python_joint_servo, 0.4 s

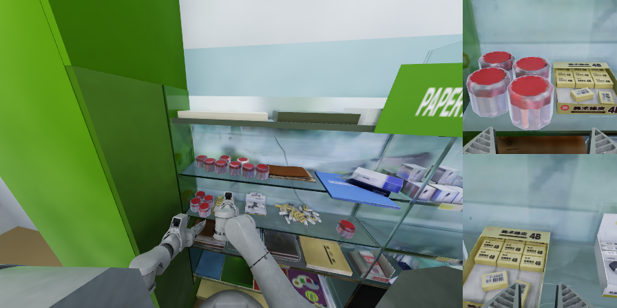R joints -81 7 -34 -103 24 -46 -53, 362 17 115, 82 -6 -58, -7 -100 2, 30. L joints 115 26 4 -126 -22 25 7, 279 193 102, 89 -18 -42, -20 -98 0, 79. Base. Camera -232 25 675, 93 -1 -36, -1 -100 2
right.servo_j([-1.416, 0.131, -0.595, -1.794, 0.418, -0.798, -0.928])
right.gripper.move(0.030)
left.servo_j([2.014, 0.447, 0.076, -2.198, -0.385, 0.443, 0.122])
left.gripper.move(0.079)
base.move(0.000, 0.000, 0.000)

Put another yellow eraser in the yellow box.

right.servo_j([-1.464, 0.112, -0.562, -1.893, 0.386, -0.876, -0.850])
right.gripper.move(0.031)
left.gripper.move(0.078)
